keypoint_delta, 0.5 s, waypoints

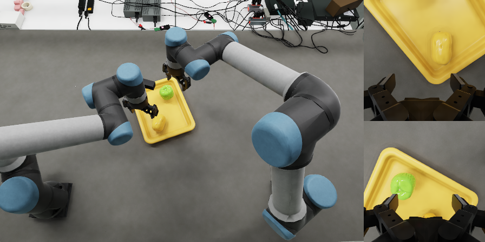R -9 855 567, 1 100 -1, 76 -1 -65, 85. L -156 859 413, 0 100 -1, 96 0 -29, 85. Camera 1027, 2 91 40, 100 -2 0

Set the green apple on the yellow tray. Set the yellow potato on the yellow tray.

R510491496495498505502501499 L490496498501500499501501499
